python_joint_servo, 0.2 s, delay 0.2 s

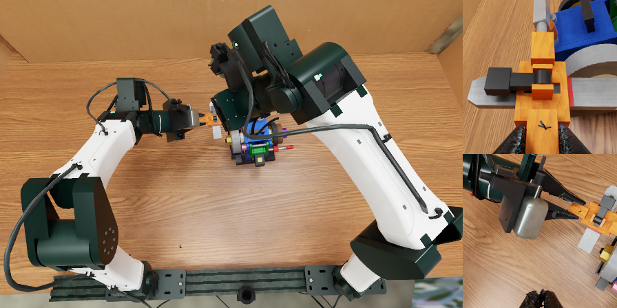R joints 37 108 127 -77 -15 9, 328 48 337, 27 51 -82, 58 -76 -29, 0. L joints 0 105 69 -23 59 78, 404 109 166, 27 -86 -44, -93 -10 -36, 16. Camera 62 39 785, 37 -2 -93, -3 -100 1
right.servo_j([0.642, 1.877, 2.219, -1.335, -0.270, 0.155])
right.gripper.move(0.000)
left.servo_j([-0.007, 1.838, 1.209, -0.405, 1.033, 1.367])
left.gripper.move(0.016)

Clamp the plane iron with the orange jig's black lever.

left.servo_j([-0.040, 1.833, 1.195, -0.355, 1.017, 1.295])
left.gripper.move(0.000)
